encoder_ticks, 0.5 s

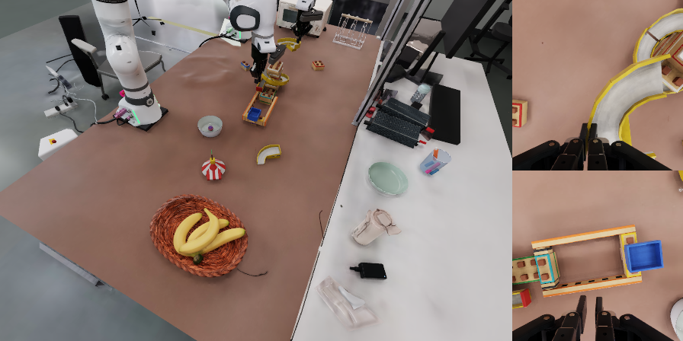R joints 47 7 -14 -121 4 127 34, 460 -214 202, 0 -1 -100, -4 -100 1, 14. L joints -27 11 -5 -113 2 123 13, 513 226 228, 0 0 -100, -70 -71 0, 4. Camera 851 -1151 851, -20 55 -81, 90 43 7
2580,2130,1886,670,2088,3497,2430,14,1735,2171,1991,767,2067,3448,2196,4

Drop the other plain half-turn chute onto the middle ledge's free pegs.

2580,2130,1886,670,2088,3497,2430,14,1686,2170,1978,764,2066,3450,1962,0
